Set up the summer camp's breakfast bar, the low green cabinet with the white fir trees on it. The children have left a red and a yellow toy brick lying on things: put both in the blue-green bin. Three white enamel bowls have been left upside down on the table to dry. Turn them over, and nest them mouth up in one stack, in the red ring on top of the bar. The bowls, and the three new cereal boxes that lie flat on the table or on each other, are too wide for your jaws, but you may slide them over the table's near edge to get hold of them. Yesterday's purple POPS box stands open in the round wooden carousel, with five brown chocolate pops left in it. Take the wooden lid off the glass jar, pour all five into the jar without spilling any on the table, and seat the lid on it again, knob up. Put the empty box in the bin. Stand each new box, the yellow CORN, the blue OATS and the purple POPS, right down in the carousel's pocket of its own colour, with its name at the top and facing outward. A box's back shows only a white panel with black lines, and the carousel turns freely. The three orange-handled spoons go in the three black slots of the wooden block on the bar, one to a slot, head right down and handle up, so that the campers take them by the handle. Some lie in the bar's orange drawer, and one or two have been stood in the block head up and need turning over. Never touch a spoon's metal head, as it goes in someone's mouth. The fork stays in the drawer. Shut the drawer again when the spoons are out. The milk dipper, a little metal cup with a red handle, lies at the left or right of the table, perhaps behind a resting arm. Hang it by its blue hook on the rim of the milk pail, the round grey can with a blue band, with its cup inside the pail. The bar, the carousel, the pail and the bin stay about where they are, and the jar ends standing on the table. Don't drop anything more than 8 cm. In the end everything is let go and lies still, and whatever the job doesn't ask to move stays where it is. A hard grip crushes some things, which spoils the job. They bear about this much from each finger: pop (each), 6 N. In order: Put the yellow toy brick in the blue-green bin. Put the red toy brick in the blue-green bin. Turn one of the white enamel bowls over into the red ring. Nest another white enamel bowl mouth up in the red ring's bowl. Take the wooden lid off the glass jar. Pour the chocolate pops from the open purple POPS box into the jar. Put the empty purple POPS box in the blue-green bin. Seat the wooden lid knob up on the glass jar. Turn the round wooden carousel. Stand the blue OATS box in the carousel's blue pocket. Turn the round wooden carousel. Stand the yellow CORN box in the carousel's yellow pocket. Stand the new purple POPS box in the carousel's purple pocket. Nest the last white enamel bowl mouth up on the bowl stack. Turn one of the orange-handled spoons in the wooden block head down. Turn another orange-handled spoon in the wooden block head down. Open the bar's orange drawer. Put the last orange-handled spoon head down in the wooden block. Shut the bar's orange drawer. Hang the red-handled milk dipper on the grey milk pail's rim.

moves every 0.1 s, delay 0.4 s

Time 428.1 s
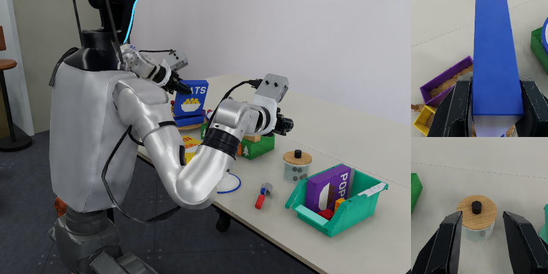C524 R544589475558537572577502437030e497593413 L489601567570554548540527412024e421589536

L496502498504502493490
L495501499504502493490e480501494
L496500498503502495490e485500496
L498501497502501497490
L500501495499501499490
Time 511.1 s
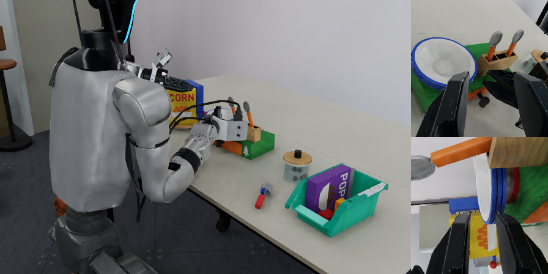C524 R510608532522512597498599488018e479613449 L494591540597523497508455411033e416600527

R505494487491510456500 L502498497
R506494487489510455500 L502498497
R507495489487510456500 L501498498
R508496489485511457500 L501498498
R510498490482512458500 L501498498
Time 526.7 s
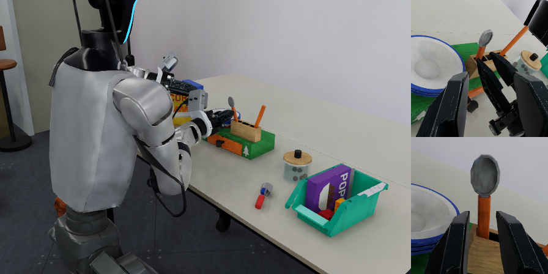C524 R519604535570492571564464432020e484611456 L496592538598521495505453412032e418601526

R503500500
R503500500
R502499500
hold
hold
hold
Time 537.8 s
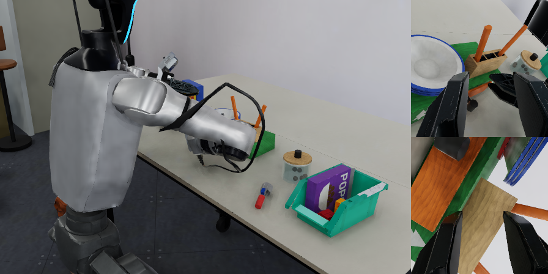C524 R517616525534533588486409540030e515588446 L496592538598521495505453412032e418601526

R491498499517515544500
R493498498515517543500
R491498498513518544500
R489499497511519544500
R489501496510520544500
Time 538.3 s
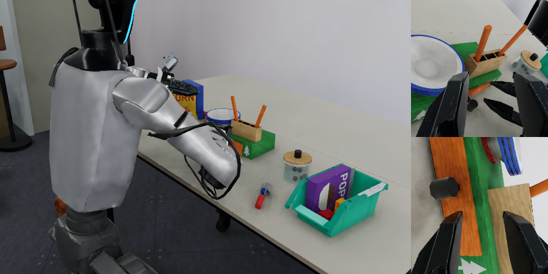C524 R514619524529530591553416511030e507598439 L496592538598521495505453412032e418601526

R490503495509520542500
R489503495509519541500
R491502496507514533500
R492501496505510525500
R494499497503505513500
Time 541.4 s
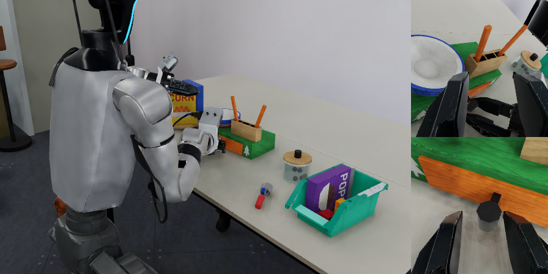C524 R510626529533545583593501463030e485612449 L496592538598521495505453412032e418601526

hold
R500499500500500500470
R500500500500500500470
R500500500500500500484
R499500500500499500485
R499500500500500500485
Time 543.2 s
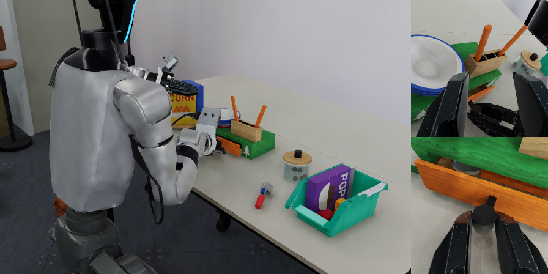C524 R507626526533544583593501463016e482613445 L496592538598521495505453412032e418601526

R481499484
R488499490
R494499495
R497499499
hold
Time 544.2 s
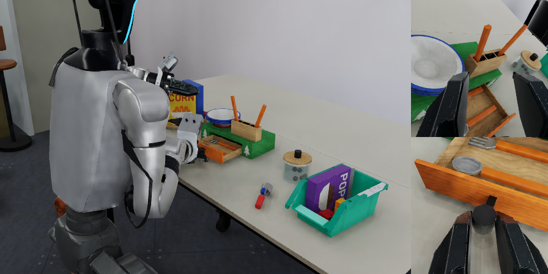C524 R497626516533545583593501463016e476613435 L496592538598521495505453412032e418601526

R500500500500499500514
R500500500500499500511
R500500500500500500508
R500504499
R500504499
R500504499
R497495493
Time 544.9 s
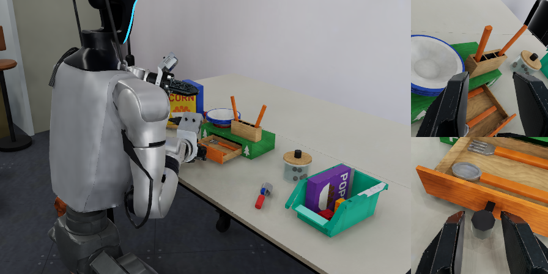C524 R497625516533543584593500463027e475613435 L496592538598521495505453412032e418601526

R494486487
R495481487499496500500
R498483492499493500500
R502489498498488499500
R505493501497486499500
R510494505494478498500
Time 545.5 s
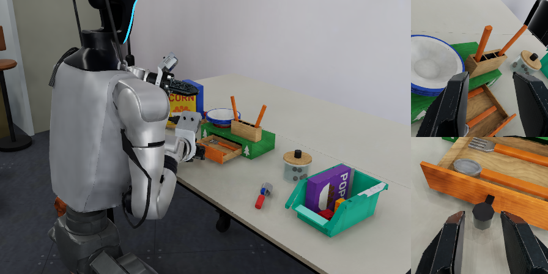C524 R496621513532545584594499465027e478613435 L496592538598521495505453412032e418601526

R513493508491471499500
R518496507487465498500
R518498506486464499500e566456509
R519501505485464498500
R517502506485464499500
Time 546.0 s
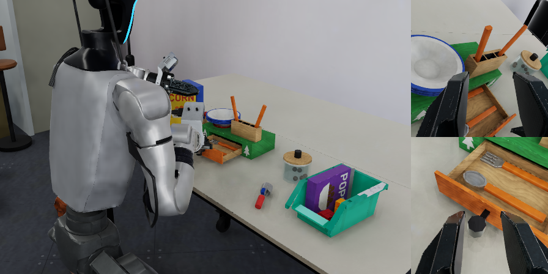C524 R498617515510549587599493493027e490608437 L496592538598521495505453412032e418601526

R516504506485466498500
R521508504484469496500
R519508502487476496500
R519506501490482496500
R513501500495491497500
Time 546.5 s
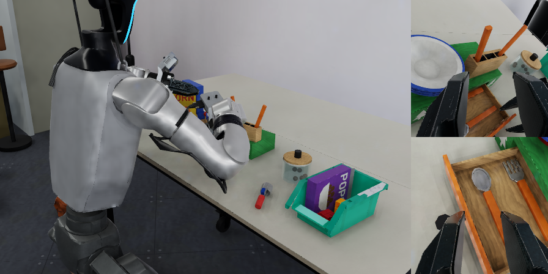C524 R504617518466567566586494550027e513591444 L496592538598521495505453412032e418601526

R510496502499497498500
R508493502
R508491504503502499500
R507490505503502499500
R506490505503502499500
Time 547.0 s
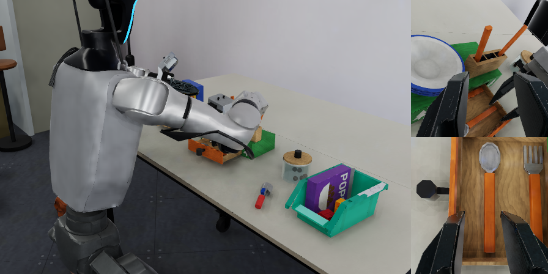C524 R508621518454578543569500572027e516583455 L496592538598521495505453412032e418601526

R506491505503501500500
R504494503
R502497502
hold
hold
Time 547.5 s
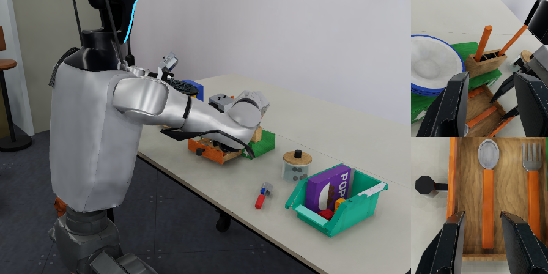C524 R509620519455578545569499572027e516583455 L496592538598521495505453412032e418601526

hold
R498508503498500498492
R496517505495501496492
R496522505494501495495
R497522503494501496500
R500518501496501497500
R501515500498501498500
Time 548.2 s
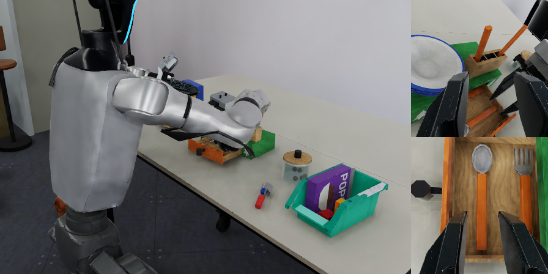C524 R508621520456578544569498572019e516583456 L496592538598521495505453412032e418601526

R501510499
R499507498
R499505497
R499504498
R499504498
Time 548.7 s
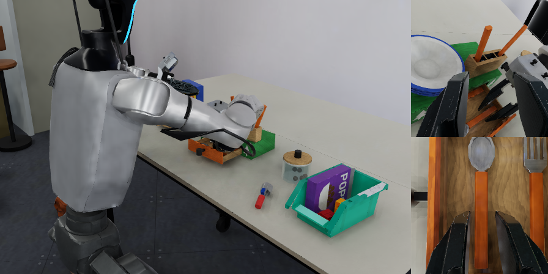C524 R508627522459581542570499571018e514585459 L496592538598521495505453412032e418601526

R500505497
R500504498
R500502499
hold
hold
hold
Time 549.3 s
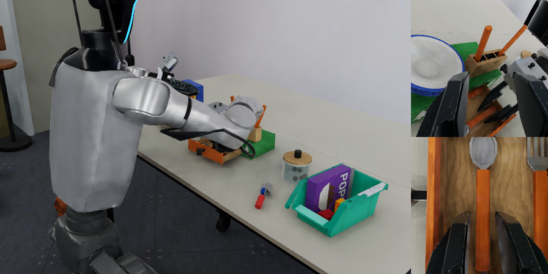C524 R508628521459582541570499571018e514585459 L496592538598521495505453412032e418601526

R500500500500500500482
R500500500500500500482
R500500500500500500492
R500500500500500500492
R500500500500500500492
hold
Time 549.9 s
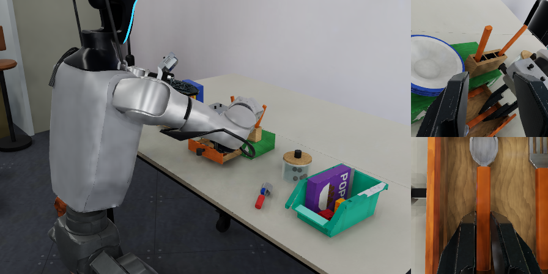C524 R508628521460582541570499571009e514585459 L496592538598521495505453412032e418601526

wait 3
R499487500
R499475500
R501467501502497498492
R502467501505495496492
R506473500510489490492
R509476500514485485492
R513475501518478477492
R517473501520474471492
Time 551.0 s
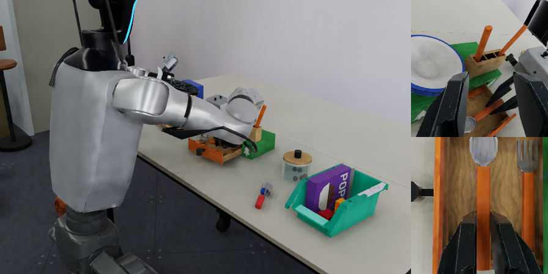C524 R509620521462583541569495573009e516582457 L496592538598521495505453412032e418601526

R517471503520472466492
R516471503519472463492
R514472504516474461492
R514475504513476459492
R512476505509479457492
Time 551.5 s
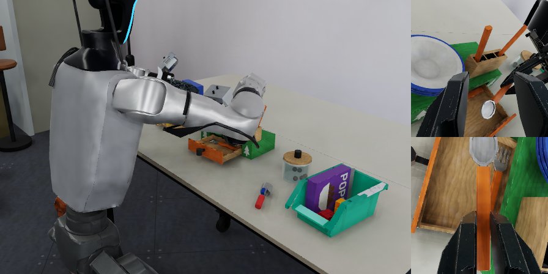C524 R515610520476583551536459584009e519577452 L496592538598521495505453412032e418601526

R512477505507482455492
R510479506504486454492
R511480507502489453492
R511480508501492452492
R511479508500495451492
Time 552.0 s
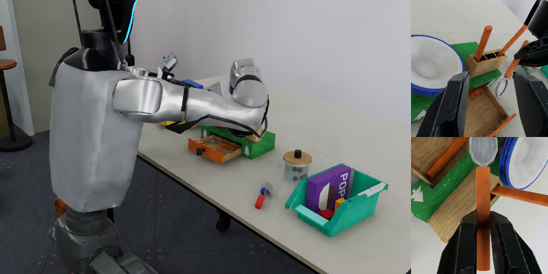C524 R521600521506578562473441576009e520571449 L496592538598521495505453412032e418601526

R509482507499497456492
R509483507499500460492e498503516
R508487504499501471492e498505513
R506490504500501479492
R506500500500502487492
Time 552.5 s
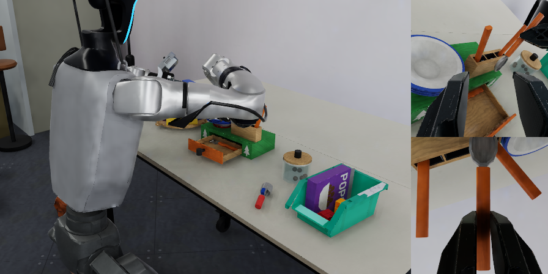C524 R524593525546559566431477569009e520567452 L496592538598521495505453412032e418601526

R504509501501501491492
R504507500501501495492
R503501500501501497492
R502498500
R502498501
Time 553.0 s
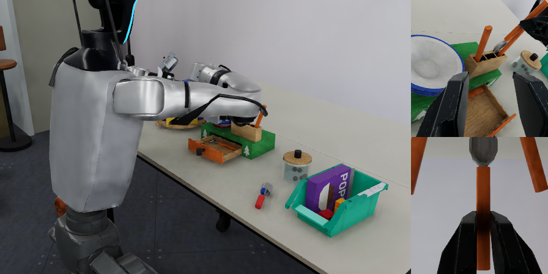C524 R525592526561544565427500568009e519569456 L496592538598521495505453412032e418601526

R502497501
R502497501
R503497500
R502498500
R501498500
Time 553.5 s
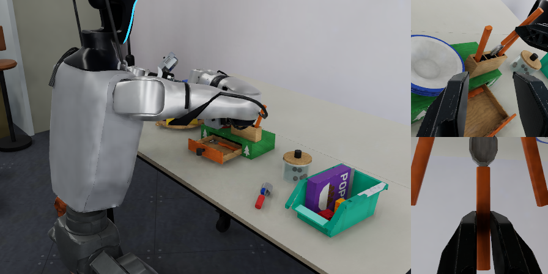C524 R525593526562543565427501568009e519570457 L496592538598521495505453412032e418601526

hold
hold
hold
hold
hold
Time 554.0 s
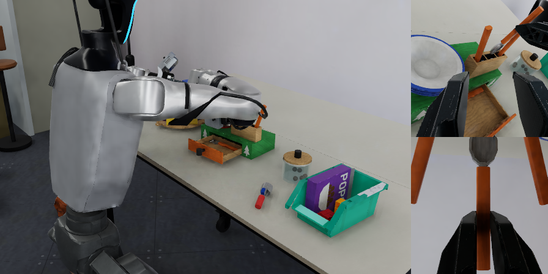C524 R526592526563542565428501569009e519570457 L496592538598521495505453412032e418601526

R500502500501503500492
R499505499501505500492
R498508500500504501492
R500511499498503501492
R501511500496501503492
R501510501494500504492
R501510501492500506492
R501508503493499507492
R501510504492499508492
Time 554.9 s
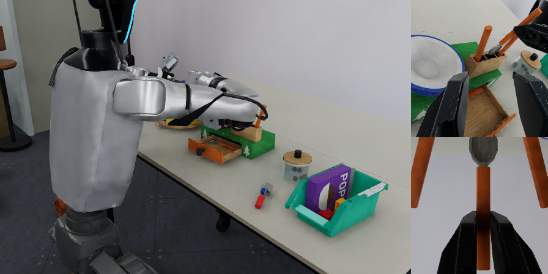C524 R526594527566542562432500573009e518571459 L496592538598521495505453412032e418601526

R502513505491499509492
R499519504489499503492
R496526503488499498492
R495524500490499497492
R496513500495499499492
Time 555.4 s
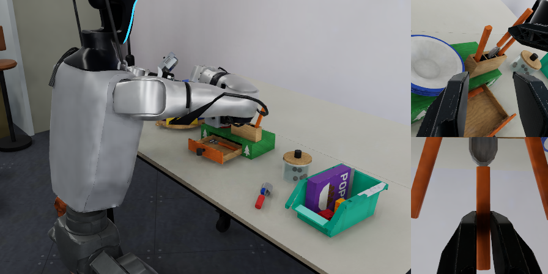C524 R528595528563553557432502573009e518570461 L496592538598521495505453412032e418601526

R497508499
R498506499
R498506499
R497506499
R497505499
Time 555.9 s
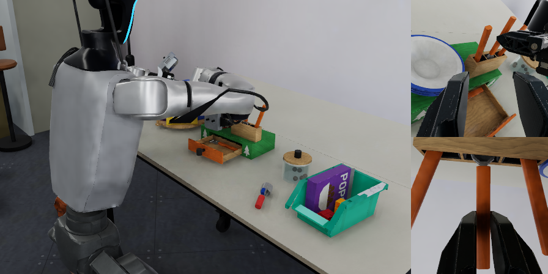C524 R527600529564556552432509573009e517570464 L496592538598521495505453412032e418601526

R498505499
R498504499
R499502499
hold
hold
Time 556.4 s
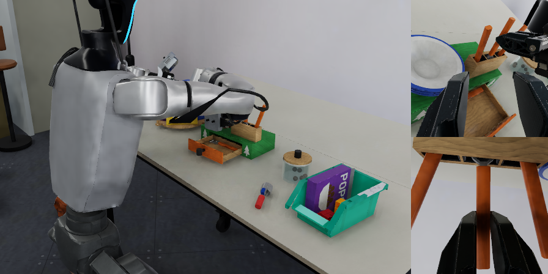C524 R527601529564556552432510573009e516570464 L496592538598521495505453412032e418601526

hold
hold
R500500500500500500514
R500500500500500500511
R501499501500500500508
R501497501
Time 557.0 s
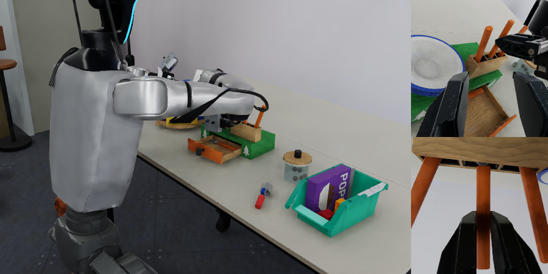C524 R527602529563557552431510572010e516570464 L496592538598521495505453412032e418601526

R502497501
R501497501
R494490495
R487485489
R484487488503502504500
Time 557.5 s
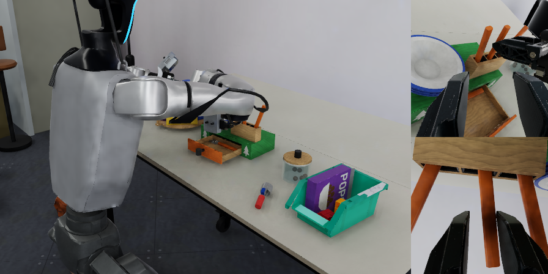C524 R527603528563558552431511572020e517570464 L496592538598521495505453412032e418601526

R485492490506503508500
R489501491511507517500
R491508490515510525500
R491510491520513533500e504516477
R489509492524514537500e502518474
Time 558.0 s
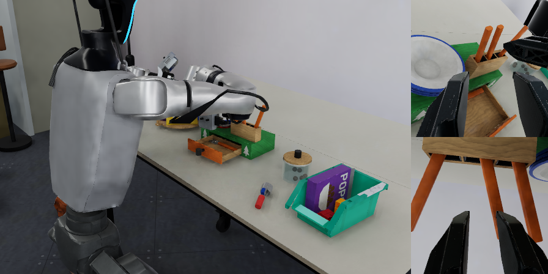C524 R522599525561559553433504574020e517571460 L496592538598521495505453412032e418601526

R487510492525516539500
R486511492525517540500
R487508494524518540500
R488507493523519539500
R487508493521521539500
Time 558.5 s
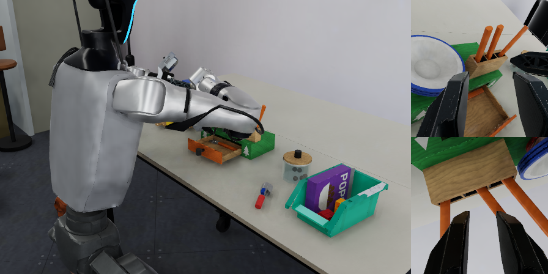C524 R519605520543569559457458580020e518578452 L496592538598521495505453412032e418601526

R486508492520522539500
R487509492517523539500
R486509491516523540500
R484511492513524540500
R484512491510524540500
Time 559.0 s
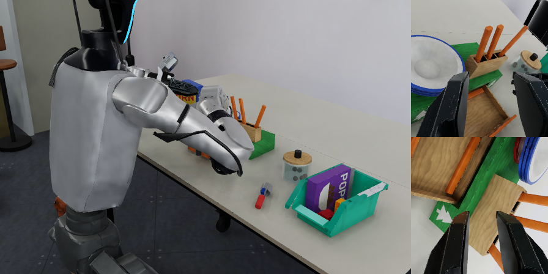C524 R512611516520568571518426565020e512592442 L496592538598521495505453412032e418601526

R484513491508525540500
R483514490506525541500
R481515490505523540500
R482514490505522539500
R484512491504518531500
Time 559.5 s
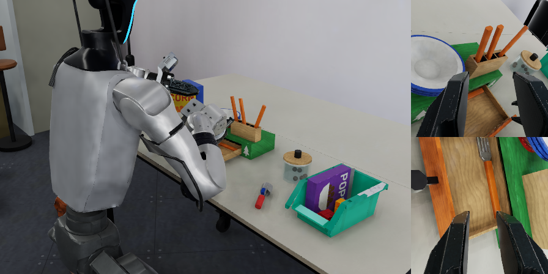C524 R506617513509563577579448533020e498605439 L496592538598521495505453412032e418601526

R487509493503514524500
R489505496502506512500
R491502499501501506500
R492500500
R491499501501497501500
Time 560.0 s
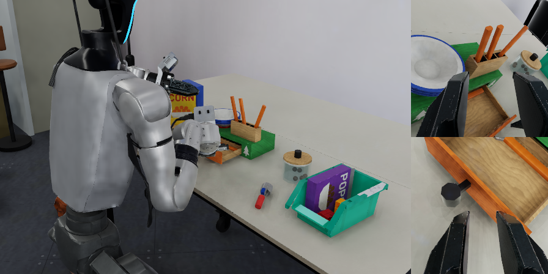C524 R502623509503560580600496499020e484612440 L496592538598521495505453412032e418601526

R491499501501497501500
R491499501501497501500
R492499501
R494500500
R497500500
hold
